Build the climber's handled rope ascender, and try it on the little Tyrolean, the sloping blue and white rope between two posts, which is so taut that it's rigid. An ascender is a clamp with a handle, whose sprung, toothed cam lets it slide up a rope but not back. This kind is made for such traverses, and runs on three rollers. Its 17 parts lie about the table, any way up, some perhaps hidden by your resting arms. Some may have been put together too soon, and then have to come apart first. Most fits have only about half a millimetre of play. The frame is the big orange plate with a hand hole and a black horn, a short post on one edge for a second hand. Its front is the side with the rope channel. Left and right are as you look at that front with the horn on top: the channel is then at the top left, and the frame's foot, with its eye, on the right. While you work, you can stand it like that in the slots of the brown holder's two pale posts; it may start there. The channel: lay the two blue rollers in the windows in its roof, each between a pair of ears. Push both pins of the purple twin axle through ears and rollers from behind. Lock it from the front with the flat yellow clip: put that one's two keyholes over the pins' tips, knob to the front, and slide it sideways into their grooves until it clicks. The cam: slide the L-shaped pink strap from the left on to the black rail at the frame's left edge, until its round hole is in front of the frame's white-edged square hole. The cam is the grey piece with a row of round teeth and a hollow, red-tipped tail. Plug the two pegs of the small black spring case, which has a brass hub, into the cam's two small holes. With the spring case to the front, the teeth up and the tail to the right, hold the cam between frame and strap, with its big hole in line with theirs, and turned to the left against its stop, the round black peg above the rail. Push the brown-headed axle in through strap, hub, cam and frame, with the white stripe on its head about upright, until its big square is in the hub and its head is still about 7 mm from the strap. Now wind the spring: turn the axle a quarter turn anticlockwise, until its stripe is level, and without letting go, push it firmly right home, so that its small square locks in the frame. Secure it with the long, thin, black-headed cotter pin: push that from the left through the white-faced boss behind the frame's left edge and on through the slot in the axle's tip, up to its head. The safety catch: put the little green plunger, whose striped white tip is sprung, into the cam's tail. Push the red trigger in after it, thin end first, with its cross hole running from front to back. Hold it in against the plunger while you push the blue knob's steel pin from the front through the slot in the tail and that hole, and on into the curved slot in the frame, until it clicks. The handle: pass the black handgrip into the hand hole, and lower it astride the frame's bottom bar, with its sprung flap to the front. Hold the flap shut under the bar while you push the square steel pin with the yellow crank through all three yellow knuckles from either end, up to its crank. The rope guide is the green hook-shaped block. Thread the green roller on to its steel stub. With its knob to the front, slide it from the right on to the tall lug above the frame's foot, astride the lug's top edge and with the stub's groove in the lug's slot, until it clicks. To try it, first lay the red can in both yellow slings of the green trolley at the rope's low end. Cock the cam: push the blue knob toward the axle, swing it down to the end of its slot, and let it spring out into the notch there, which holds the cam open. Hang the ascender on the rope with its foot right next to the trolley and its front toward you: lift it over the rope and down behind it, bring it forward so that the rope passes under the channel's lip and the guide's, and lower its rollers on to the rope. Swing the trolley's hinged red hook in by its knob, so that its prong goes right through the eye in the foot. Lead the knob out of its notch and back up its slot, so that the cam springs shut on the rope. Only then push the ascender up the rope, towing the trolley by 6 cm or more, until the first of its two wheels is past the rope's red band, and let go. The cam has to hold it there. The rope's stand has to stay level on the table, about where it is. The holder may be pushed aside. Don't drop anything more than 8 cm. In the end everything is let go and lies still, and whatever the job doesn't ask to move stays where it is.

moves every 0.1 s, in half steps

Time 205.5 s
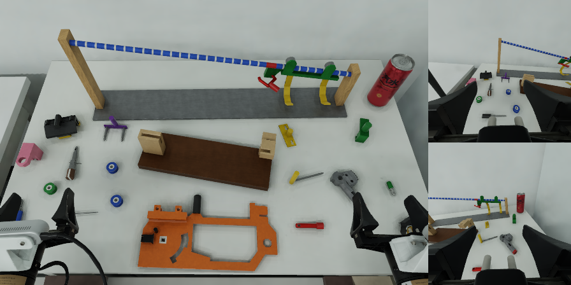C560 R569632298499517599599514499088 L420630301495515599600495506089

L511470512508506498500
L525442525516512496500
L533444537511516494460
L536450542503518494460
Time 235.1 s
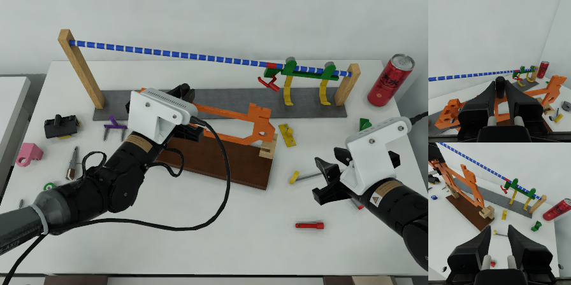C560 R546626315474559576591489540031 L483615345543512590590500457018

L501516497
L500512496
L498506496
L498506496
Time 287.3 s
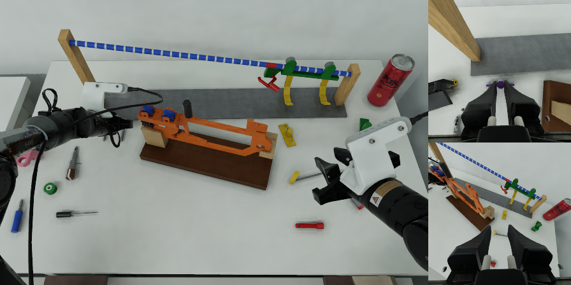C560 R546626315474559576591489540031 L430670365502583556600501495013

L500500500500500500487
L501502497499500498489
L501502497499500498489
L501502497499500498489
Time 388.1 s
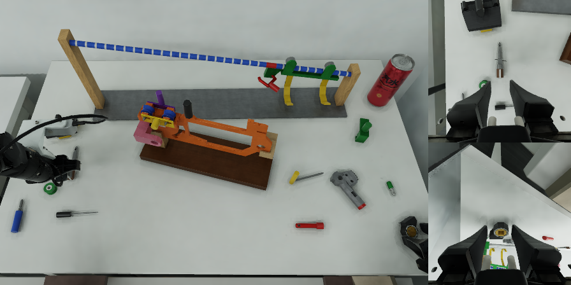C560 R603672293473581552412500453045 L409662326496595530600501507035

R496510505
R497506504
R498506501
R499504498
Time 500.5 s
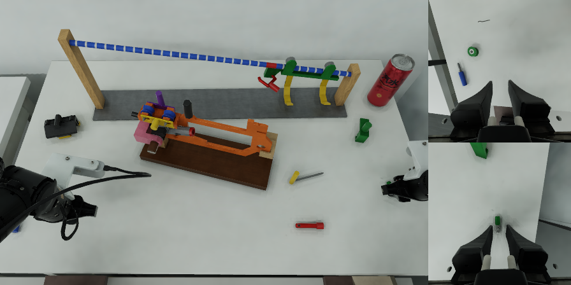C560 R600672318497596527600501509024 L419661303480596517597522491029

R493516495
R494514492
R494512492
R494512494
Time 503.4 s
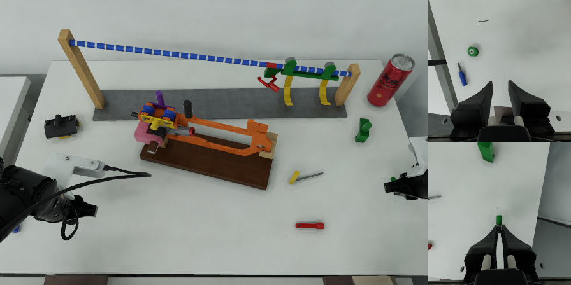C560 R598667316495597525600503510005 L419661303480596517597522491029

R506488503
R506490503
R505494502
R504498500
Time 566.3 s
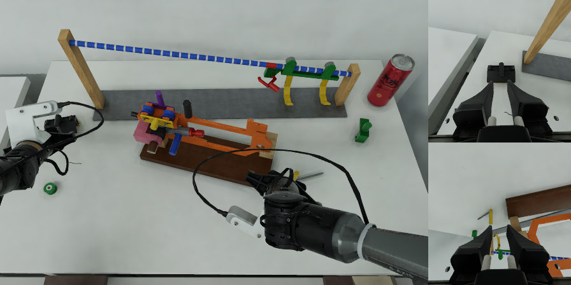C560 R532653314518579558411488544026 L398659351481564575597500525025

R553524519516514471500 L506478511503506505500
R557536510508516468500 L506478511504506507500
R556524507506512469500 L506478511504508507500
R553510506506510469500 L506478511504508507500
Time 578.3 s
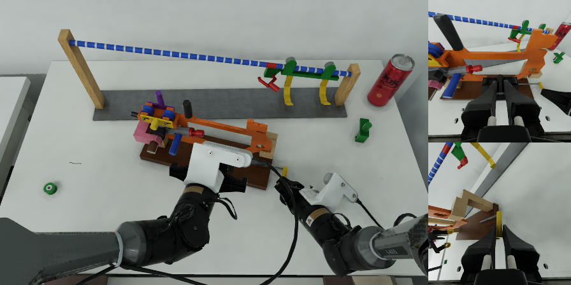C560 R535667321472555579570568477010 L498644328521548585597500475013

R497468520517502507491 L501504497
R496476514512502505491 L497504499
R498484508509500504491 L497502499
R498490505506500503491
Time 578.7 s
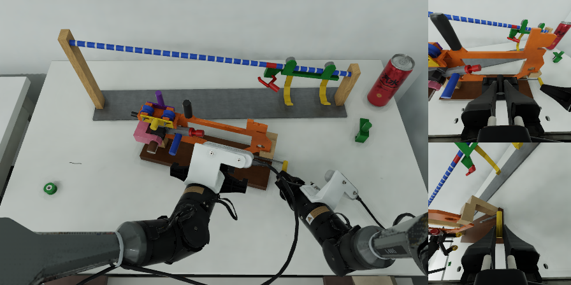C560 R535664323472550582568571481010 L498644328522549585597500475013

R499494503
hold
hold
hold
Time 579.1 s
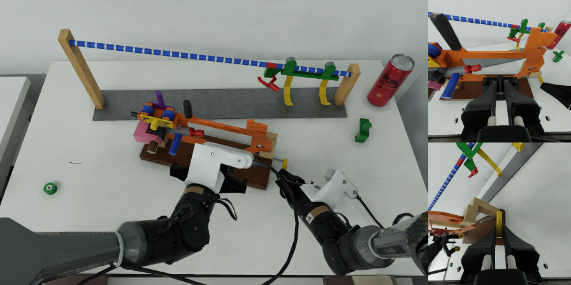C560 R534663323471548583567572482010 L498644328522549585597501474013

hold
hold
hold
hold
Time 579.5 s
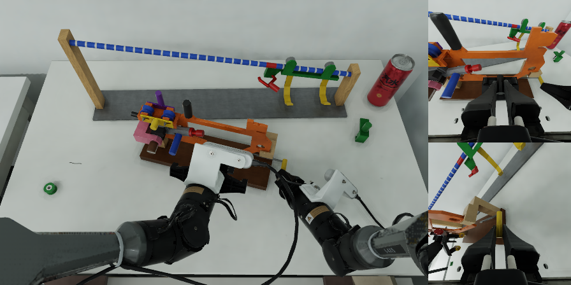C560 R534663323471548583567572482010 L498644328522549584597501475013

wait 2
L509496518499502498490
L519492531500504496490
L519492528
L520488530
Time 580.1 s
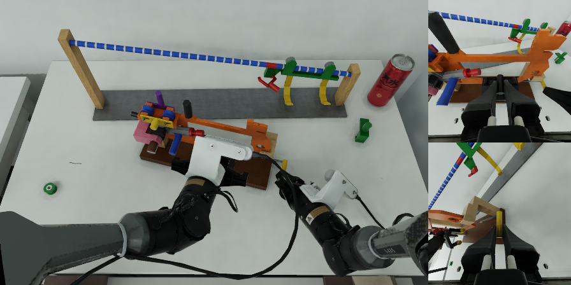C560 R534663323471548583567572482010 L498644331522550584597500475013

L518488529
L518488529504502498490
L513488520
L510494515503502501490
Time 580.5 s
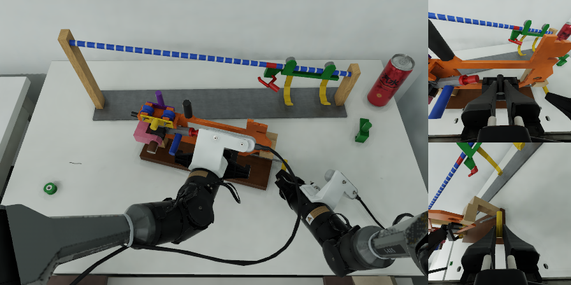C560 R534663323471548583567572482010 L500645335522549584597500475013

L507496514
L506498515503502501490
L508500511
L508500507
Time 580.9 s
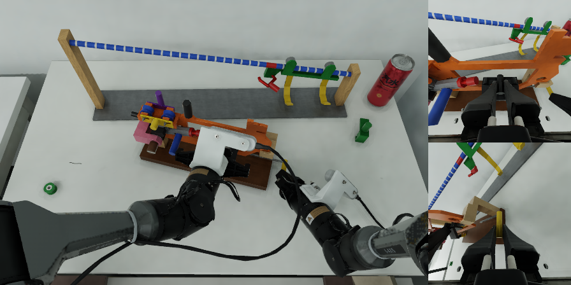C560 R534663323471548583567572482010 L500646336521550584597502474013

L507500505
L506502503
L506500503
L505496502
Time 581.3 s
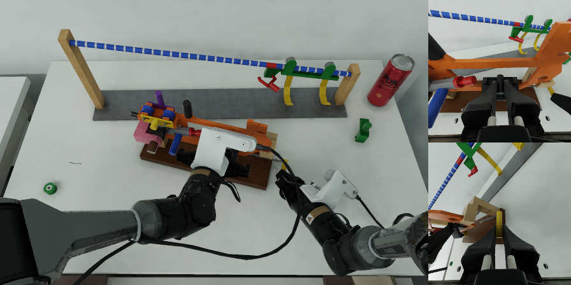C560 R534663323471548583567572482010 L500647337522550584596502474013

L505492502
L504490503
L504490503
L503492501
L503492501
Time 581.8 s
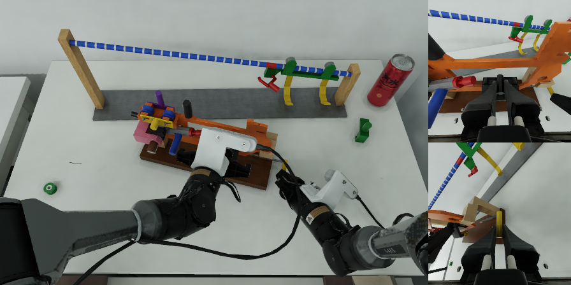C560 R534663323471548583567572482010 L500647337522549584596502474013

L503492501
L501494502
L501494502
L501494502
L503494501
L500496500
hold
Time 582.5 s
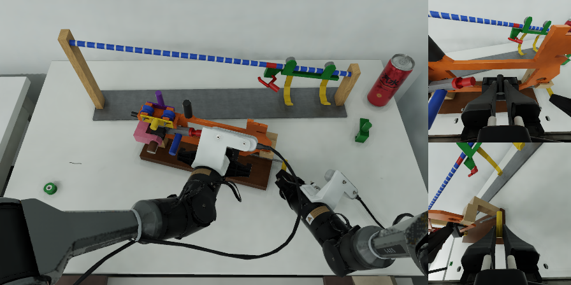C560 R534663323471548583567572482010 L501647337522549584596501474013

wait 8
L499506498
L498510496503498501490
L498514496
L498518496
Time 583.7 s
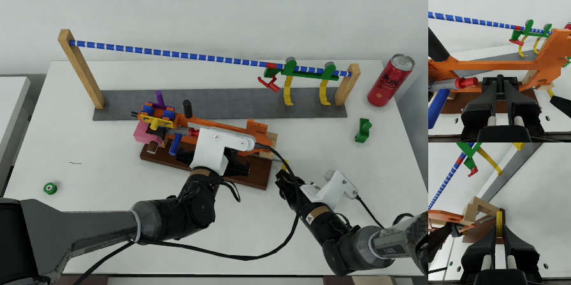C560 R534663323471548583567572482010 L500646337522547585597501475013

L503526496
L503530496
L503528496
L503526496
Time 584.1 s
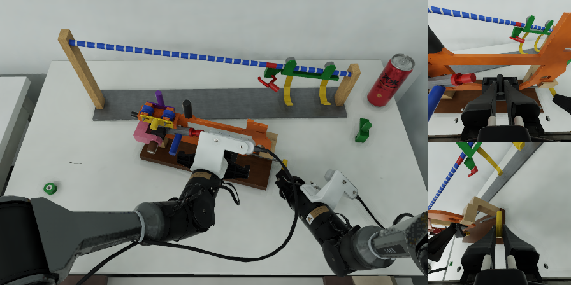C560 R534663323471548583567572482010 L500649337522547585597500475013

L503526496
L503530496496500502490
L503530496
L503528496
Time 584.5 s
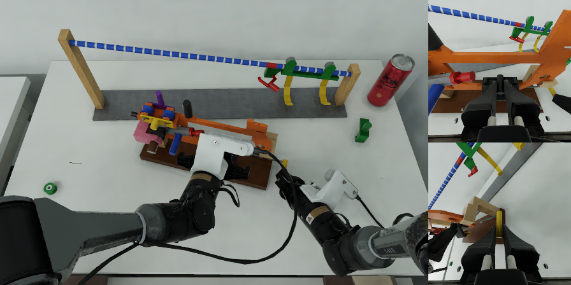C560 R534663323471548583567572482010 L500649337522546586597500475013

L503528496
L504528498496502505490
L502528499496502505490
L502528499496502505490
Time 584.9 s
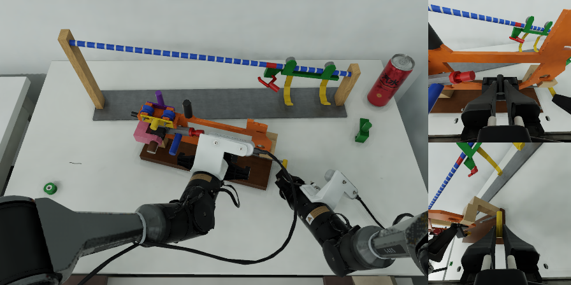C560 R534663323471548583567572482010 L500650337522546586597499475013

L503528496496502505490
L503526496496502505490
L503526496496502505490
L504526498496502505490
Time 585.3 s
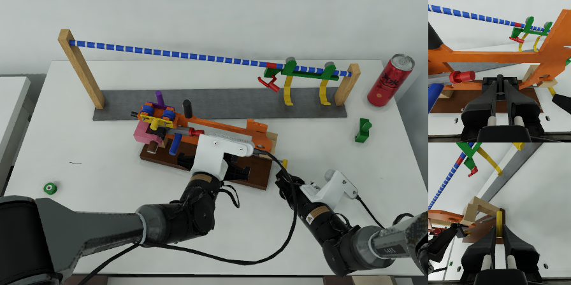C560 R534663323471548583567572482010 L500650337522546586597499475013

L504526498496502505490
L504526498496502505490
L503526496496502505490
L503526496494502506490
L504526498494502506490
L504526498494502506490
L504518498493502504490
L504510498493502504490
L504500500493500504490
L503492501493500504490
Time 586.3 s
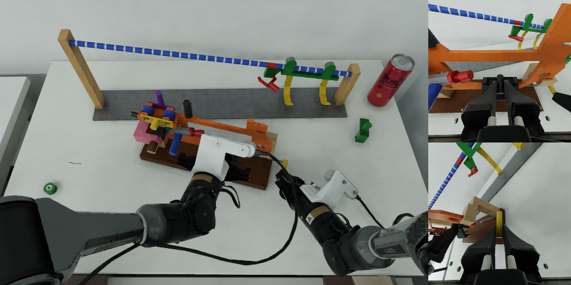C560 R534663323471548583567572482010 L501650336522548585597501474013

L501482502
L499472503
L499470503
L501470502
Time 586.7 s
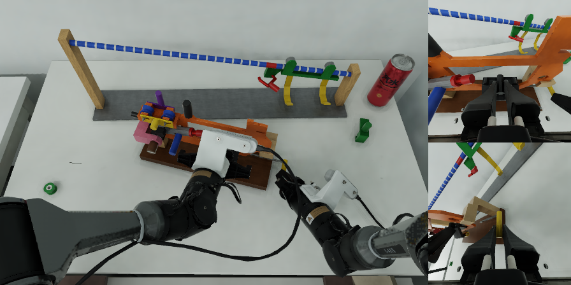C560 R534663323471548583567572482010 L500648337521549584597502474013

L501476502
L501478502
L501484502
L503486501
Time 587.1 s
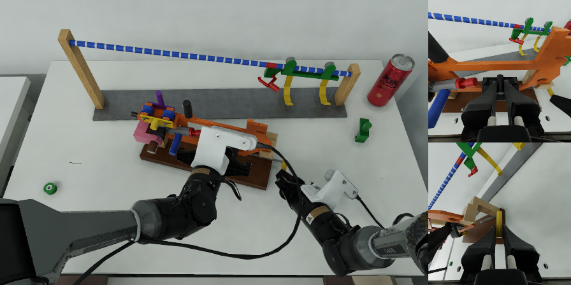C560 R534663323471548583567572482010 L500646337521549585597502475013

L504488500
L504490500
L504490500
L504490500
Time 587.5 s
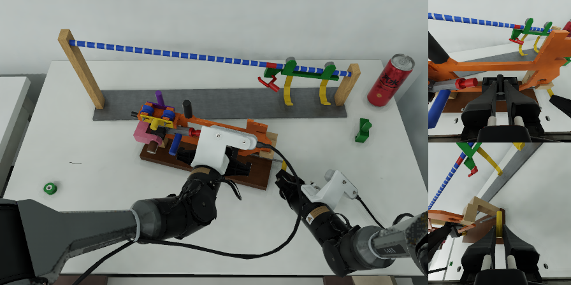C560 R534663323471548583567572482010 L500646337521549585597502475013

L504492500
L502494499
hold
hold
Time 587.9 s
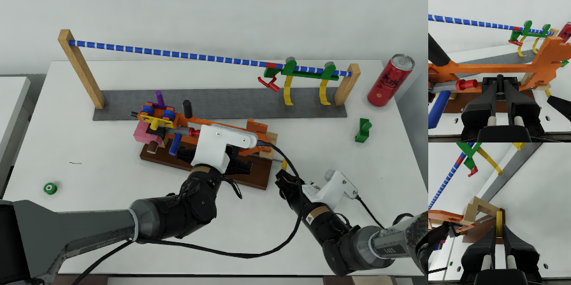C560 R534663323471548583567572482010 L500645337522549584597501475013

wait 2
L498500501503500501490
hold
L498502501
L498506501
L498510501
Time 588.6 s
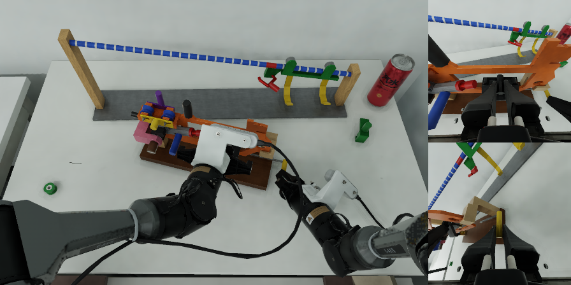C560 R534663323471548583567572482010 L501644337522548585597500474013

L498512501
L496512502
L496514500
L494512501
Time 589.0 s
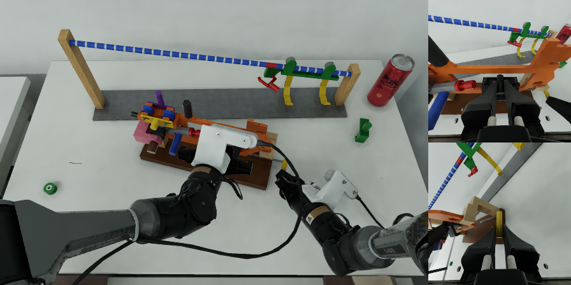C560 R534663323471548583567572482010 L501644337523548585597500474013

L494512501
L494512501
L496510500
L496508500
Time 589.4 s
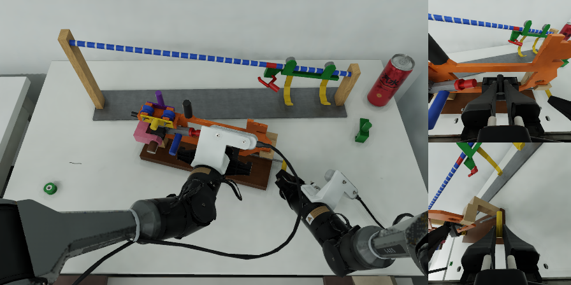C560 R534663323471548583567572482010 L500646337522548585597501474013

L498504501
hold
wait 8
L501504497
L502508495
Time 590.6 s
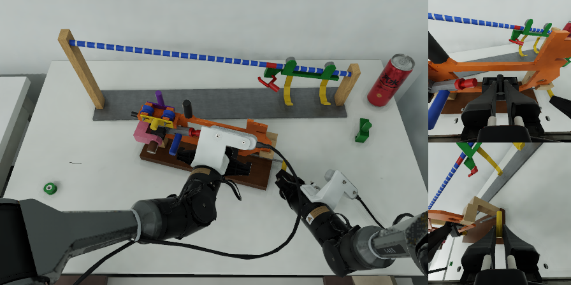C560 R534663323471548583567572482010 L500646337521548585597501475013

L502512495
L502514495
L503514494
L503516494502502499490
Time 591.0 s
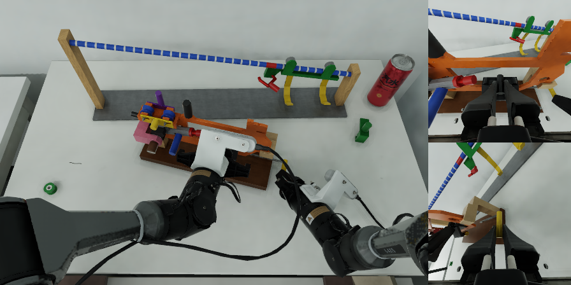C560 R534663323471548583567572482010 L500648337521548585597502475013

L503518494
L503518496
L503514496
L501516497
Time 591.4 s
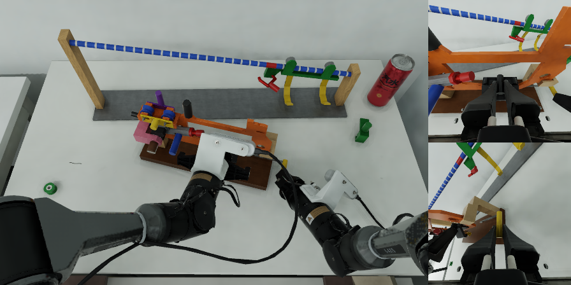C560 R534663323471548583567572482010 L500650337522547586597501475013

L503522496
L504526498496500500490
L502526499
L504524498
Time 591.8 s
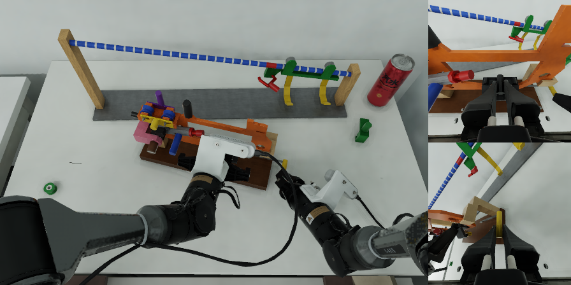C560 R534663323471548583567572482010 L500650337522546586597500475013

L503524496
L503524496
L504524498
L504524498
L503524496
L503524496
L504524498
L504524498
L503524496
L503524496
L504524498
L504516498494500501490
L502506499492500502490
L503498501492500502490
L503490501494500501490
L501480502
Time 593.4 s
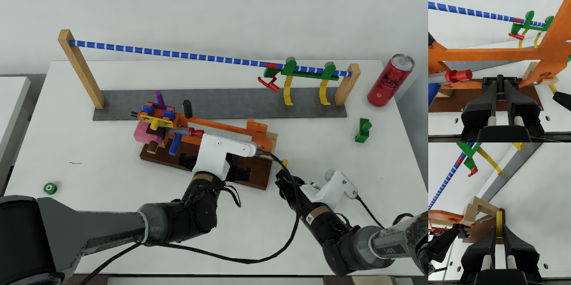C560 R534663323471548583567572482010 L501651336522548585597501474013

L501470502
L501468502
L501470502
L500474500
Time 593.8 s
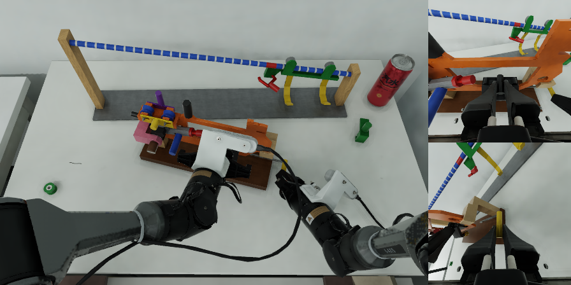C560 R534663323471548583567572482010 L500648337521548585597502475013

L502476499501500497490
L502482499
L504486500
L503486501
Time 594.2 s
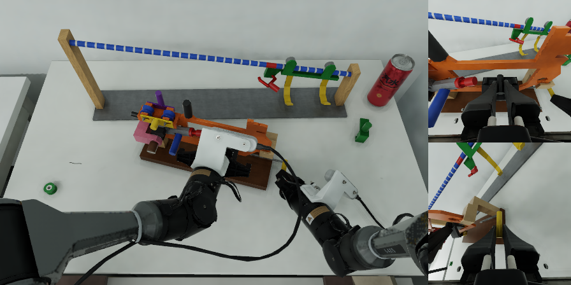C560 R534663323471548583567572482010 L500647337521548585597503475013

L503486501
L503486501
L503490501
L502494499
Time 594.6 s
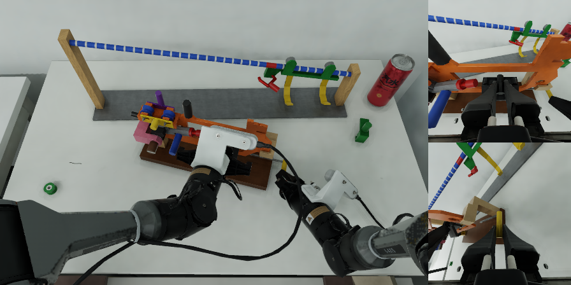C560 R534663323471548583567572482010 L500645337521548585597501475013

hold
hold
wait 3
L499500503
L499502503
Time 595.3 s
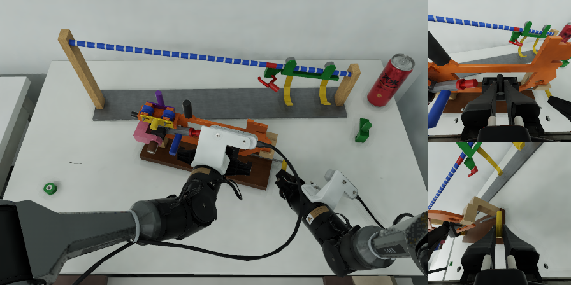C560 R534663323471548583567572482010 L500645337521548585597501475013

L500506500
L500508500
L500510500
L500510500
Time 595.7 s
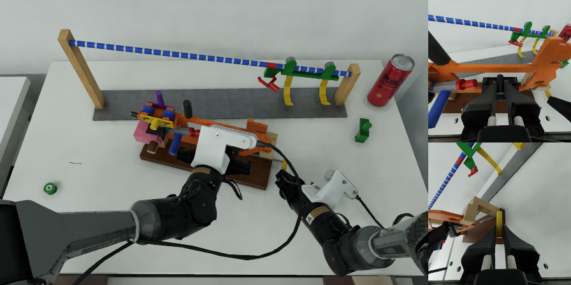C560 R534663323471548583567572482010 L500645337522548585597500475013

L500512500
L498512501
L498512501
L498512501
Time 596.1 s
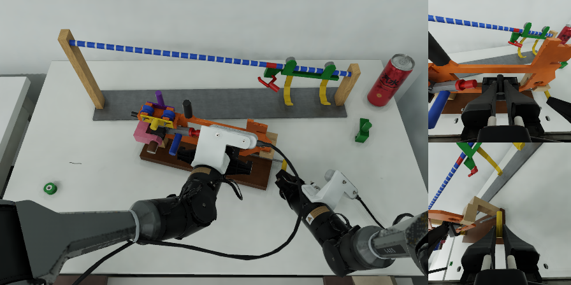C560 R534663323471548583567572482010 L501645337522548585597500475013

L497512499
L497510499
L497508499
L497504499
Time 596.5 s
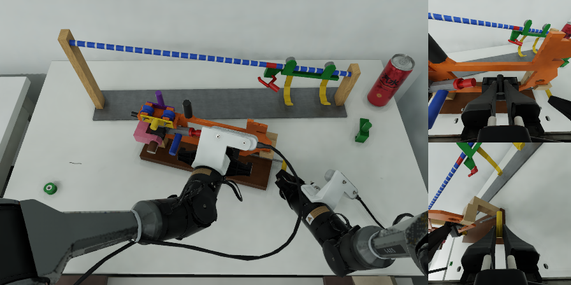C560 R534663323471548583567572482010 L501646337522548585597501475013

hold
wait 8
L499504498
L500510496500502500490
L500514496
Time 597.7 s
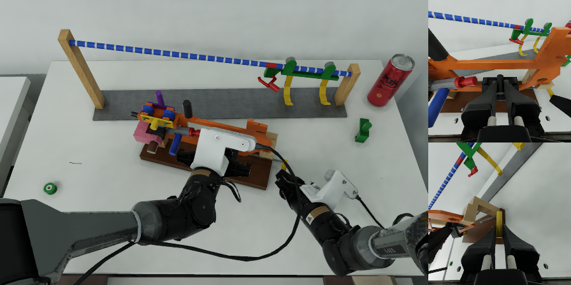C560 R534663323471548583567572482010 L500647337522548585597501475013

L501516497
L502520499
L503520501
L501516502
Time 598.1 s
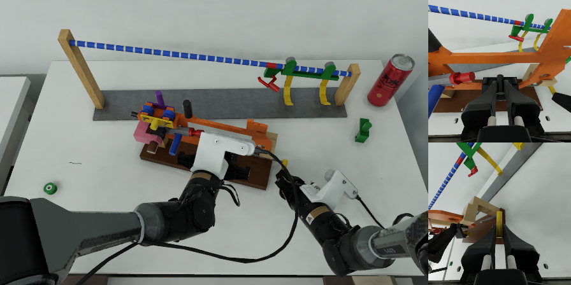C560 R534663323471548583567572482010 L500650337522548585597501474013

L501516502
L502516499
L502518499
L502516499
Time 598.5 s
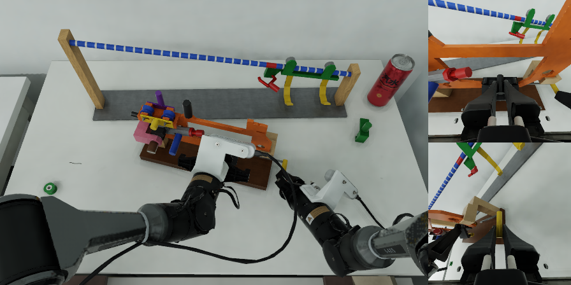C560 R534663323471548583567572482010 L500652337522548585597501474013

L502510499
L500504500
hold
hold
